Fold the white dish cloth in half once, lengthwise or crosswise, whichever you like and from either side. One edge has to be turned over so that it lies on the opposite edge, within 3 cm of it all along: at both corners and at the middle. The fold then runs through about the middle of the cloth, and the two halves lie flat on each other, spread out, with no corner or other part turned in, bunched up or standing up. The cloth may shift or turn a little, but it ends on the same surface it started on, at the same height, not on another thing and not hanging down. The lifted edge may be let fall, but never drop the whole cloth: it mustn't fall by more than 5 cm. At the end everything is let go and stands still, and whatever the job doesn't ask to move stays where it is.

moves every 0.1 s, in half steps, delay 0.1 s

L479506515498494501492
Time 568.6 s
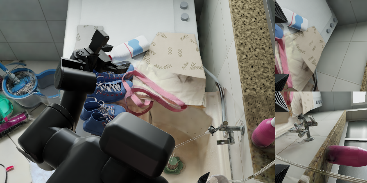C563 R566791318542528586590497457103e500736196 L479795438562561550565497424104e422785336

L457512533497488502492
L442514543497482502481
L440514547498482501484
L442516546497482502489
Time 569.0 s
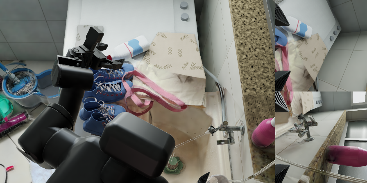C563 R566791318542528586590497457103e500736196 L470798444556562554571497430091e422785338

L443518544497482502483e488494521
L442516546497482502487e486494522
L436518545497482502490
L442518546497484502483
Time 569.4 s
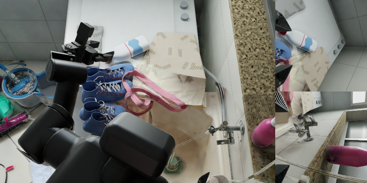C563 R566791318542528586590497457103e500736196 L458802453548565559580496440073e421784341

L443520544497484502486
L443520544497482502490
L445522543498482501484
L446522545498482501486
